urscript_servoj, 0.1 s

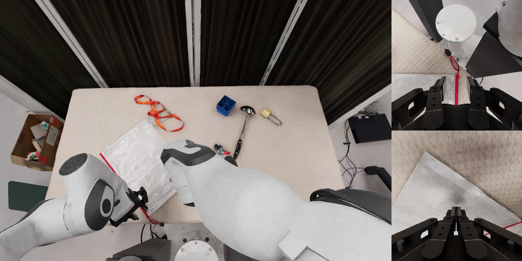R joints 41 19 5 -139 106 159 -7, 342 113 37, 5 56 -83, -99 10 1, 1. L joints -17 -21 25 -175 -8 137 103, 215 219 90, -29 -28 -92, -70 72 0, 32. Camera 196 19 867, 39 1 -92, 2 -100 -1
servoj([0.7073, 0.3374, 0.0795, -2.4333, 1.8514, 2.7803, -0.1175]) # right
rq_move(251) # right
servoj([-0.2947, -0.3674, 0.4394, -3.0512, -0.1416, 2.3886, 1.7904]) # left
rq_move(158) # left

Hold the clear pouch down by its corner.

servoj([0.7129, 0.3926, 0.0743, -2.3968, 1.9078, 2.7886, -0.1840]) # right
rq_move(255) # right
servoj([-0.3673, -0.2568, 0.4670, -3.0618, -0.2432, 2.4867, 1.8768]) # left
